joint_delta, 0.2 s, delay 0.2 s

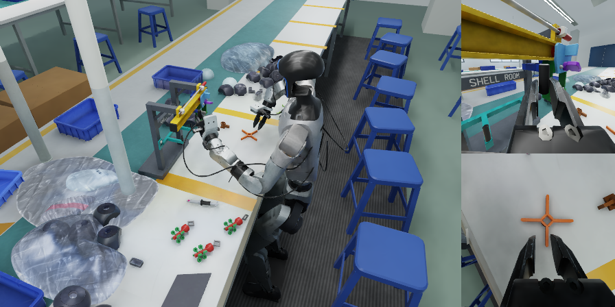R joints 0 -94 39 -1 49 -8 37, 197 -272 42, 30 44 -84, 84 -55 1, 21. L joints -31 17 -15 -1 -27 1 -22, 376 -5 232, 65 -69 33, -72 -69 -2, 14. Camera -34 966 893, 22 -75 -63, -96 -28 0

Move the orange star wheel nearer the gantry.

R498499506510498524517501 L500500500500500500500486
